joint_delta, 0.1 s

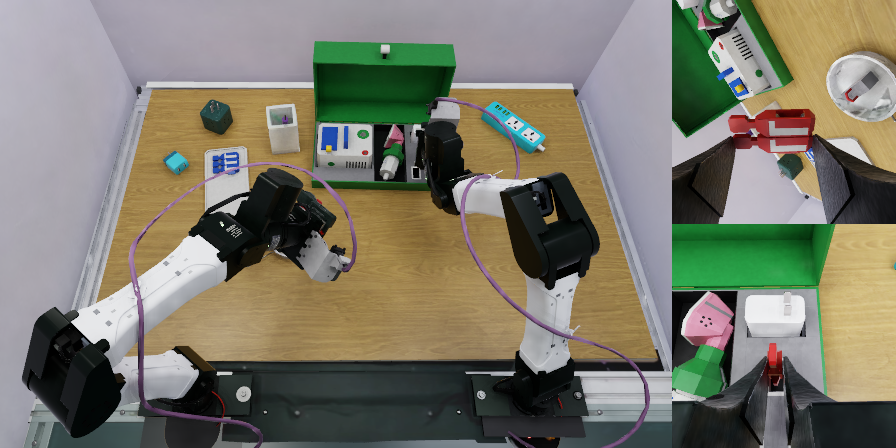R joints 22 118 67 30 21 8, 533 -157 74, 94 -2 -34, -2 -100 0, 11. L joints -39 69 53 -29 3 94, 292 107 175, 51 -49 -71, -51 49 -71, 61. Camera -172 50 947, 49 0 -87, 0 -100 0

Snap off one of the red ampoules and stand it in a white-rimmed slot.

R501509500499505503489 L500500500500500500459
